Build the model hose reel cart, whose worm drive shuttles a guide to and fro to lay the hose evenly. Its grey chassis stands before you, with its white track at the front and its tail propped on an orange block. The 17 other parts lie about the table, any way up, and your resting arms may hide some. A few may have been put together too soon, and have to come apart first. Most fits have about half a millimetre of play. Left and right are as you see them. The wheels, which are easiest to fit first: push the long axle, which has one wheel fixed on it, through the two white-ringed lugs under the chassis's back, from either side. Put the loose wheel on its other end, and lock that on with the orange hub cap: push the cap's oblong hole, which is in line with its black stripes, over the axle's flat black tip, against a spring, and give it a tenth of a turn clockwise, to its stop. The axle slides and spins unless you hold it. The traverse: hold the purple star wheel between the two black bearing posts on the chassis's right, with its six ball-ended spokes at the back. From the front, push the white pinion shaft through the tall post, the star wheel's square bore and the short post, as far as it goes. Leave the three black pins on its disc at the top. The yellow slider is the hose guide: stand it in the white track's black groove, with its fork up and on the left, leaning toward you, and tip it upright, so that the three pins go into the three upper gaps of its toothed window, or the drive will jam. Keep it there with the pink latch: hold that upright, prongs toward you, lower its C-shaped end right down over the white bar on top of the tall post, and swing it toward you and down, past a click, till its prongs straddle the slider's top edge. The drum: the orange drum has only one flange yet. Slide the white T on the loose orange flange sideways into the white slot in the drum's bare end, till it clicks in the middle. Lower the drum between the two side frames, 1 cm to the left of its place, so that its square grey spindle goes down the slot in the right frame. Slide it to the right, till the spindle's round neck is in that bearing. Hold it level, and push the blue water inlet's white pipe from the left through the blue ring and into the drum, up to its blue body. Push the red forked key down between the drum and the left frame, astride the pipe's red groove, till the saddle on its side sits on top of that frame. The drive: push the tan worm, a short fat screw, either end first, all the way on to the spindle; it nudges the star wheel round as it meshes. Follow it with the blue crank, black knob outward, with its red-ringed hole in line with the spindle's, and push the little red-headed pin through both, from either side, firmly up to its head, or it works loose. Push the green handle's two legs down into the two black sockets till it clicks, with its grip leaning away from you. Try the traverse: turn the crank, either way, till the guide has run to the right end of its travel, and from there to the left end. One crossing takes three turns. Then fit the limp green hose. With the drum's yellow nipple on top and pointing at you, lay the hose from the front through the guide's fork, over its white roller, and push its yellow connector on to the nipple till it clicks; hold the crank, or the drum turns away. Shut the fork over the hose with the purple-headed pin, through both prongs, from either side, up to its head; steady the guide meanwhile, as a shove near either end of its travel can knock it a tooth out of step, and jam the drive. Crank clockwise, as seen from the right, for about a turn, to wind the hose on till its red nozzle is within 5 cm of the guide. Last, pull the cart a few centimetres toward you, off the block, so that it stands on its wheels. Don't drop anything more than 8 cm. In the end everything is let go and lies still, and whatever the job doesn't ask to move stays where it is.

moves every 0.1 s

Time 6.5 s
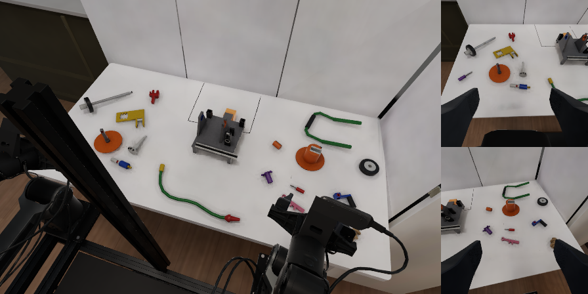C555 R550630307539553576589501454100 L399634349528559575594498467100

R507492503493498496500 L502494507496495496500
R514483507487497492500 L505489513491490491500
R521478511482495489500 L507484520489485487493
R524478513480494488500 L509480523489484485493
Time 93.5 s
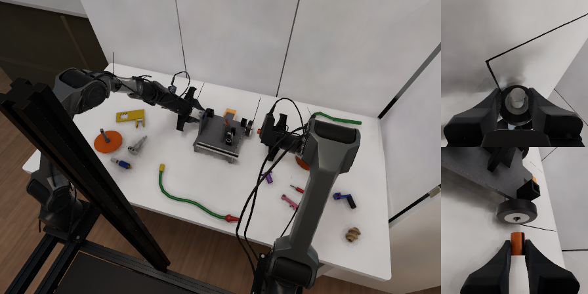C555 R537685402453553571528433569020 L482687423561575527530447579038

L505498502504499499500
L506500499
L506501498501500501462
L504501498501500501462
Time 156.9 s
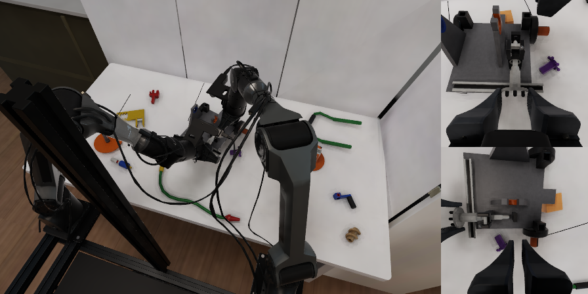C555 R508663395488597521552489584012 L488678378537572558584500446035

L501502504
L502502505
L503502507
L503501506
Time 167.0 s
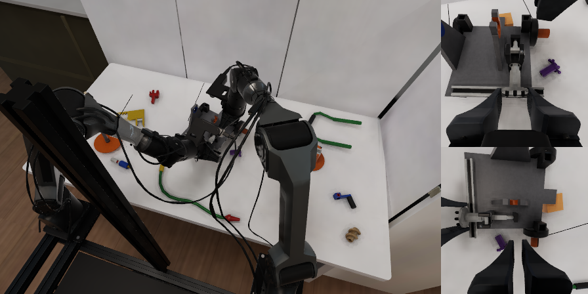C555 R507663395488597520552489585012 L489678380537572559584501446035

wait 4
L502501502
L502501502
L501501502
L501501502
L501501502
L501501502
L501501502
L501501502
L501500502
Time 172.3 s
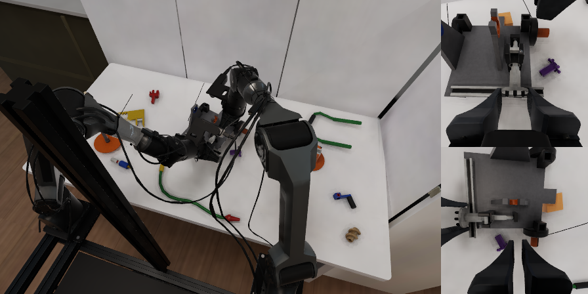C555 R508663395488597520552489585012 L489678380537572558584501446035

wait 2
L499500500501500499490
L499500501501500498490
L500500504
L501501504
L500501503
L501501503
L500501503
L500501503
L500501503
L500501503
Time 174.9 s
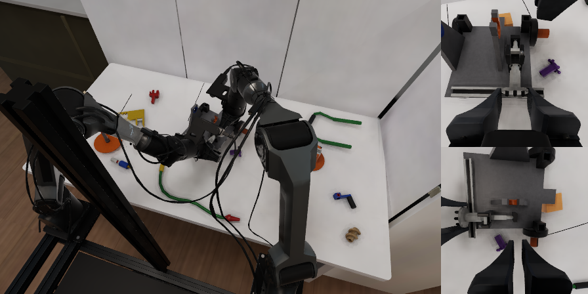C555 R508663395488597521552488584012 L489678380537572559584501445035

L491501488507500508490
L489502485508500509490
L486501480507500510490
L484501477506500509490
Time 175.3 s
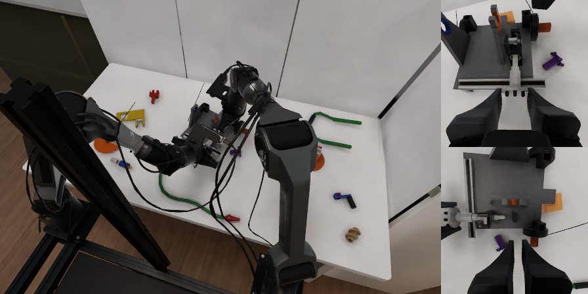C555 R508663395488597521552488584012 L487679376532570564584511446035

L482501475506500509490
L481500475505500508490
L481500475505500508490
L480500476504500508490
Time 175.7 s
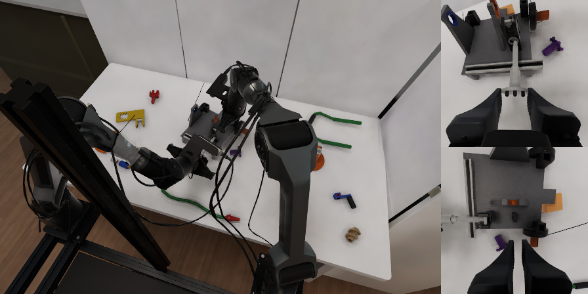C555 R508663395488597521552488584012 L483679369527569567582521446035

L484500484503499506490
L487500492502499504490
L479498508501495503490
L470496519501491503490
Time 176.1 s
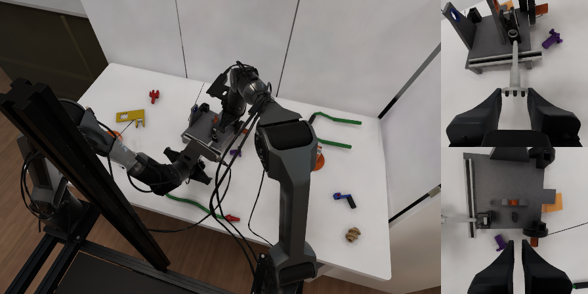C555 R508663395488597521552488584012 L480679367525569568581524447035

L465495524501489503490
L460495528500488503490
L457495527500488504490
L461496523500489504490
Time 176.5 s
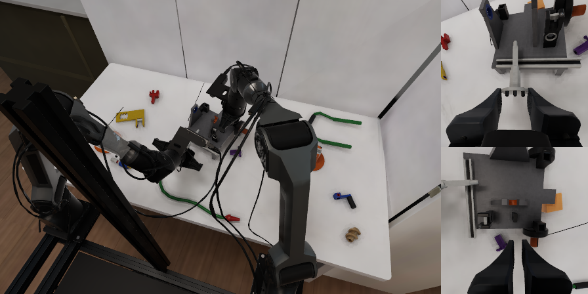C555 R508663395488597521552488584011 L470677376515569571587525457035

L459496520499489504490
L459496519499489503490
L460497517499489503490
L470499511500492503490
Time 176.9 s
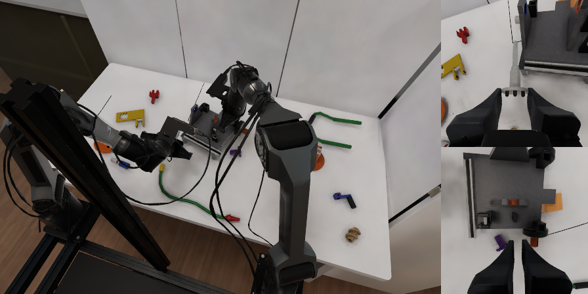C555 R508663395488597521552488584011 L460675382508570571591525466035

L474500507500494503490
L475499505500494503490
L475499505500494503490
L477499505500494503490
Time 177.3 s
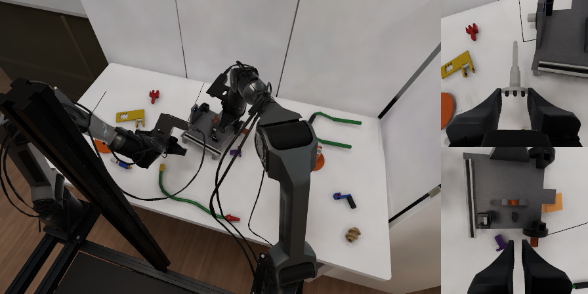C555 R508663395488597521552488584011 L454674385503570571592526471035

L479499504500495503490
L481500503499496503490
L481500502500496503490
L482500501500496503490
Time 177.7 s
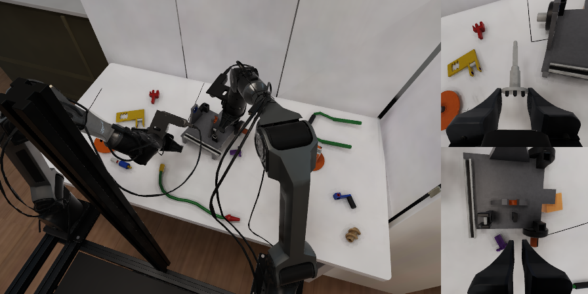C555 R508663395488597521552488584011 L451674387500570571593526474035

L482500501499496502490
L485500501500496502490
L487501499500497502490
L489502498500498502490
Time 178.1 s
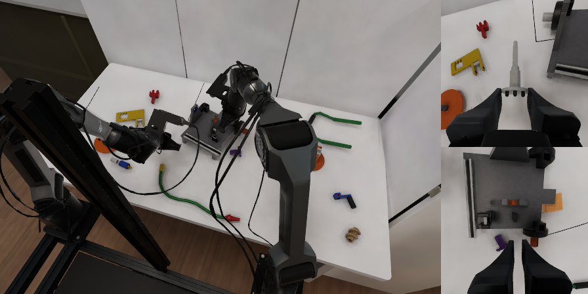C555 R508663395488597521552488584011 L449674388499570571593526476035

L491501498
L491501498
L492501498
L493500498
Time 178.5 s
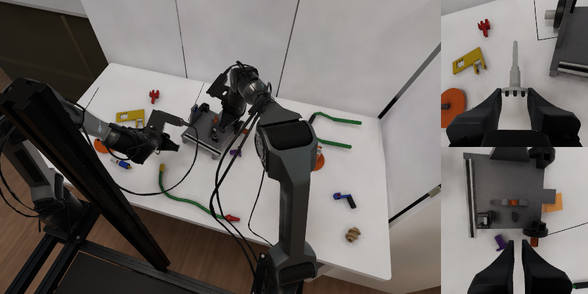C555 R508663395488597521552488584011 L448674387498570571593527476035

L495500499
L498500499
hold
hold
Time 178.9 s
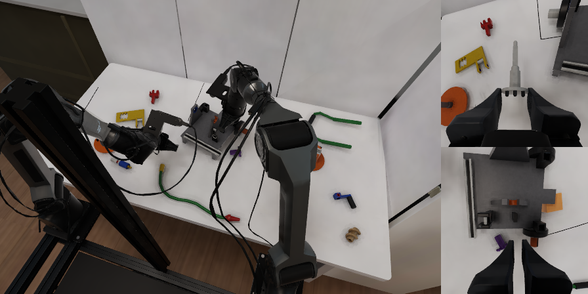C555 R508663395488597521552488584011 L447674387496570571593528477035

hold
hold
R500504496504507499500
R501507492507515498500
R502509491510521498500
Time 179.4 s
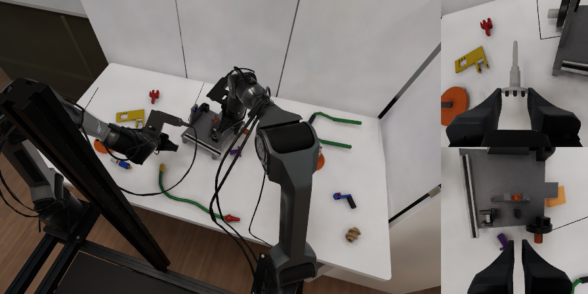C555 R508665392492597524560486579011 L447674387497570571593528477035

R502508493512523498500
R502507494513523498500
R502507494514523497500
R501507494514523497505
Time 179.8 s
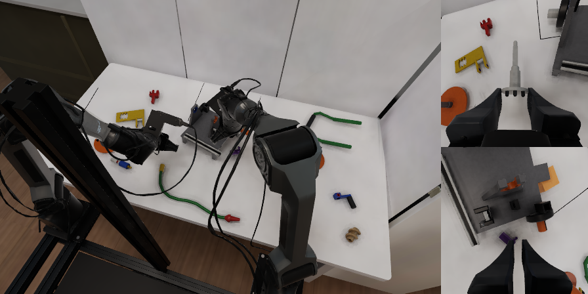C555 R510669388505593535577474559012 L447674387497570571593528477035

R501507494513523498505
R501507493513523498505
R502507492513523498500
R502507492513523498500
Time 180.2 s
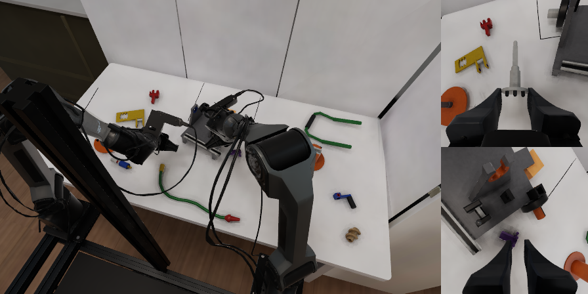C555 R510672384519588544587465533017 L447674387497570571593528477035

R502507491513522498500
R503508491511521498500
R505510490508519497500
R505509491507516497500
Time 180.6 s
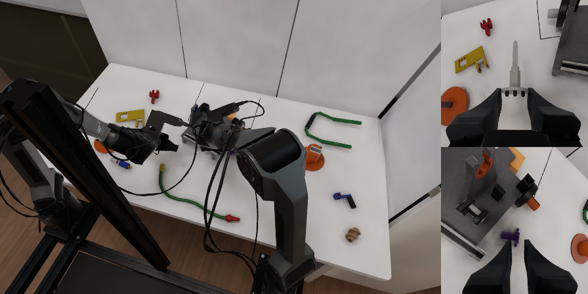C555 R510673381530582549592461509018 L447674387497570571593528477035

R504507494504511497500
R504506495504509497505
R504506494504510497505
R503507493505511497500
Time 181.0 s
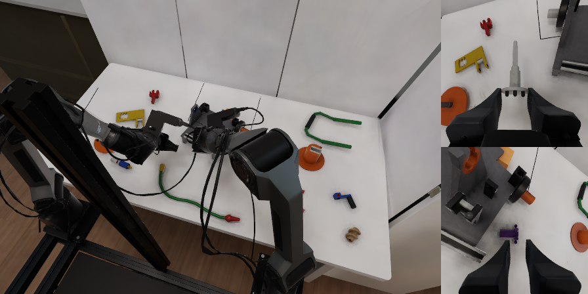C555 R511675379537579549591459496022 L447674387497570571593528477035

R504507493505511497500
R504506495503508498500
R504504497501504498500
R503503499
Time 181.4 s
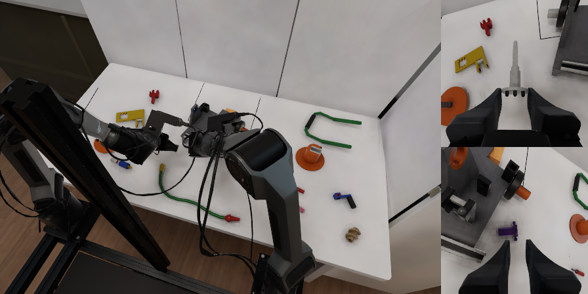C555 R511676378542577549590459487022 L447674387497570571593528477035

R502502499
R502502499
R502502499
R502502500
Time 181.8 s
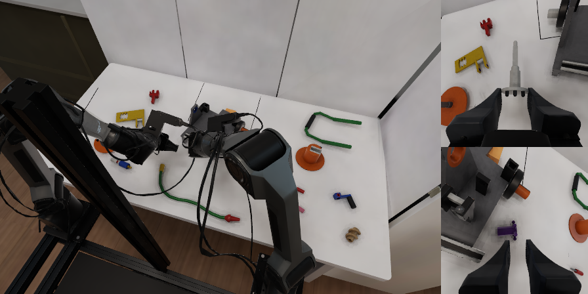C555 R512676378542576548590458487022 L447674387497570571593528477035

hold
hold
hold
hold
R504509503500502500500
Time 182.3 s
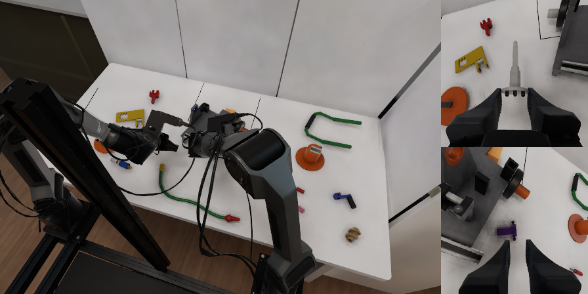C555 R512677378543576548590457487022 L447674387497570571593528477035

R508518506500503500500
R509522508500503500500
R509522510500503501500
R507518511
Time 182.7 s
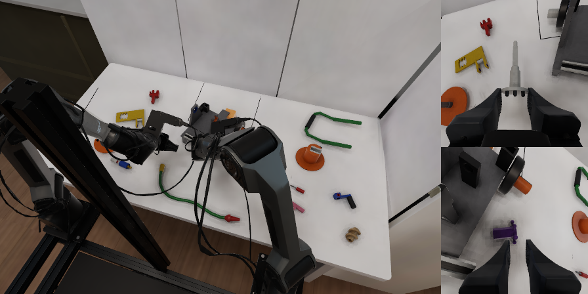C555 R515684379546576546588455485022 L447674387497570571593528477035

R505514512501501503500
R502507509501500503500
R500502507
R499500505
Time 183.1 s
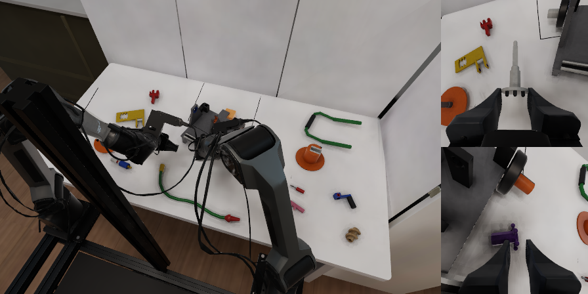C555 R517686380546576546588456485022 L447674387497570571593528477035

R499500504
R499500504501500502478
R499500504501500502478
R499499503501500502491
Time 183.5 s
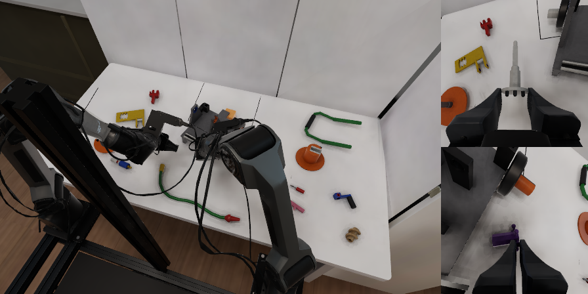C555 R517686381545576546589457485006 L447674387497570571593528477035

R499499502501500501495
R499500501500500501495
R499500501500500501495
R498484500
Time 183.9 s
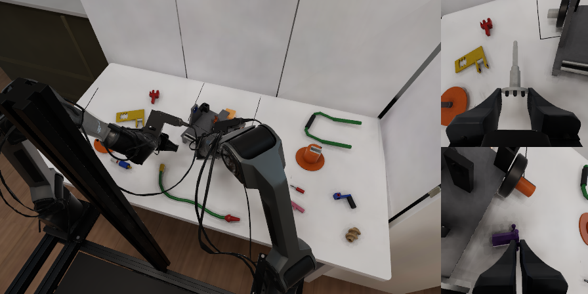C555 R516686381545576547589458484006 L447674387497570571593528477035

R498469499
R498471499
R500481498
R501493497
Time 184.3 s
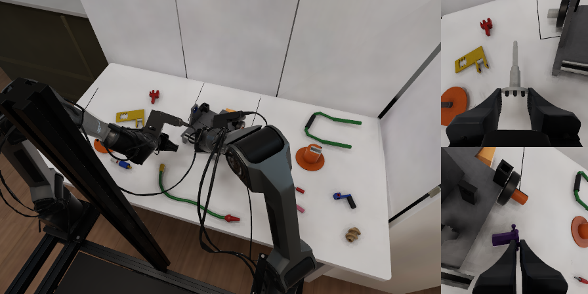C555 R516679382543577547590459485006 L447674387497570571593528477035

R501497496
R501497497
R501497497
R501497497
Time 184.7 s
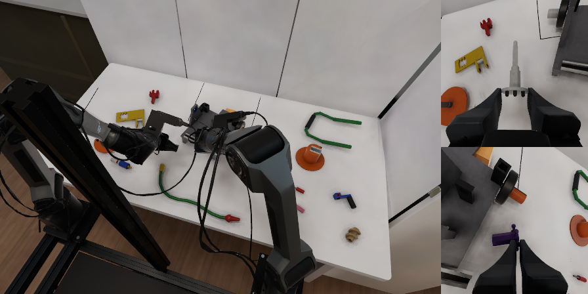C555 R516679382544577546589458484006 L447674387497570571593528477035

R500498498
hold
hold
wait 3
R501486500
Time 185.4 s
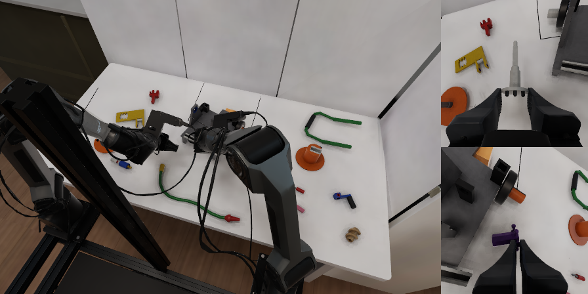C555 R516678381545577546589458484006 L447674387497570571593528477035

R501472500
R503466499498500500495
R505467499497500500495
R508482497492498501495 L511499491499504499490
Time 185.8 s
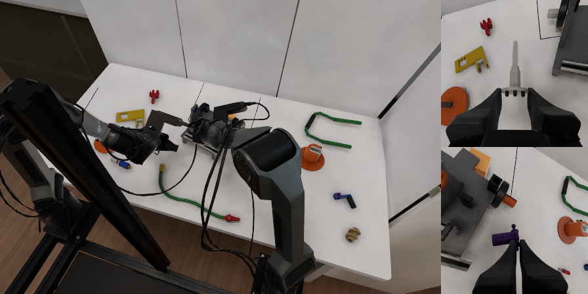C555 R516668381544578545589457486006 L447674387497570571593528477035

R510495495489497501495 L523498481499507498490
R512503495487496502495 L533498474499510497490
R509503497490497502495 L526498481500508498490
R507503498491496503495 L525499481500508498490
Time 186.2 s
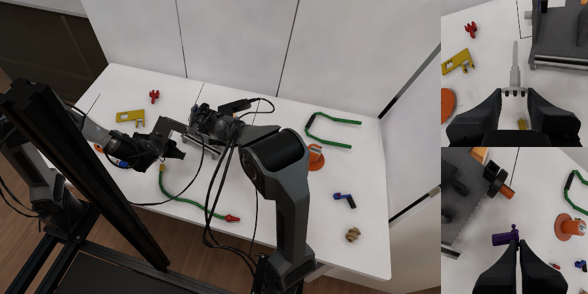C555 R519669378542584536590457495006 L456673380506571570591525468035

R507503498490495504495 L528499479500509498490
R508504497489494505495 L533498474500510497490
R506504499489492507495 L536498472499511497490
R504503500490492508495 L536498472499511497490
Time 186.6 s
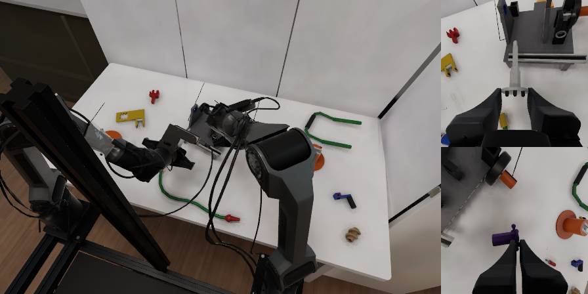C555 R522670376536590526592461507006 L466672372516570569588522458035

R502502501491491509495 L535498472499511497490
R501500503491489511495 L536502477500511497490
R500499504491486513495 L537506481500511497490
R499497507493484515495 L530516499499508498490
